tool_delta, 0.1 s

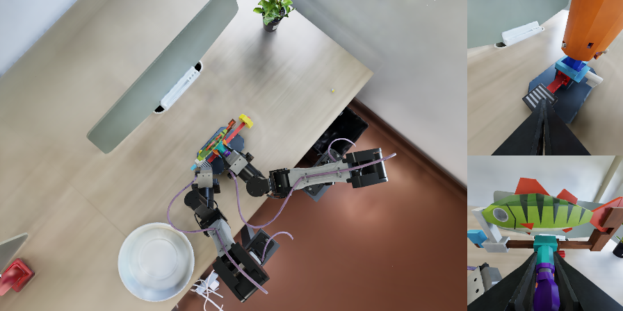R -35 929 111, -71 14 69, 68 -13 73, 22. L -108 1099 53, -4 51 86, 100 -1 5, 0. Camera 1176, 0 100 10, 100 0 0

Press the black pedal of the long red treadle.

R500500500500500500497 L493495510503501500500
